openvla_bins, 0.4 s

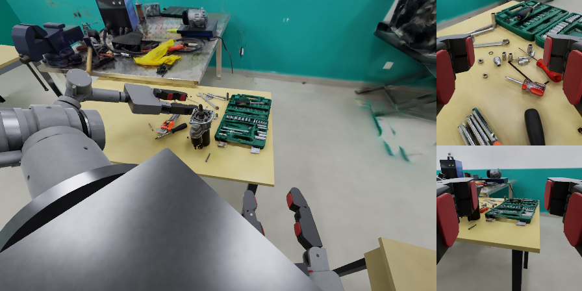R 140 138 505, -6 -77 64, 100 -4 5, 106. L -147 -214 950, 78 -6 62, 49 68 -55, 106. Base. Head 46 48. Camera 675, 0 -67 -75

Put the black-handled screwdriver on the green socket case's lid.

128 128 128 128 128 128 253 119 139 126 127 125 127 255 128 128 128 128 128
